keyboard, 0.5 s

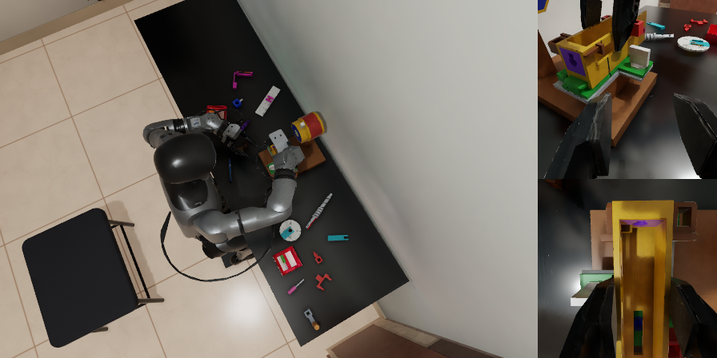R 42 1152 416, -18 93 33, 88 0 47, 35. L -67 1154 439, 82 24 -52, -54 0 -84, 45. Camera 1257, 0 96 28, 100 0 0

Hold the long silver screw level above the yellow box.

R> a1 r1 w1 z15
